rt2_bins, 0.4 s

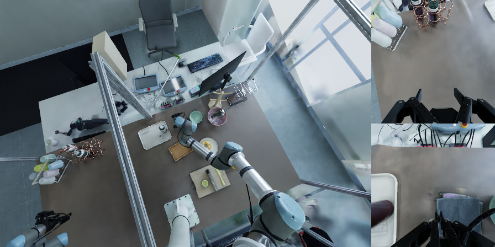R 778 -284 28, 10 0 -99, 1 -100 0, 9. L 404 785 252, 13 -5 -99, -31 -95 1, 88. Camera 469 -233 1409, 22 -8 -97, -37 -93 0

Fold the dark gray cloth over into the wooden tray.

0 128 124 148 128 128 128 255 128 128 128 128 128 128 0
